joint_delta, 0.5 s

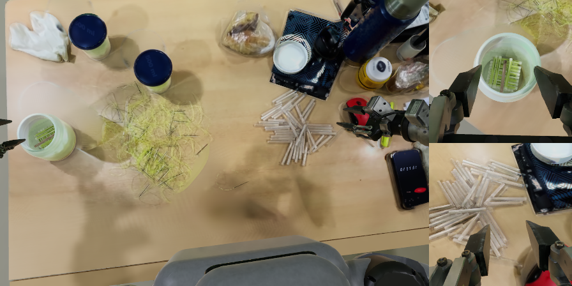R joints -148 19 104 119 46 -25 -46, 350 -323 105, 37 50 -79, 82 -58 2, 41. L joints 147 -5 -123 -88 -34 21 82, 393 482 201, 29 -46 -84, -85 -53 0, 56. Camera 166 41 1046, 17 -2 -99, -13 -99 0

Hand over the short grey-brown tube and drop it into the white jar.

R495664471482410488458502 L500500500500500500500501
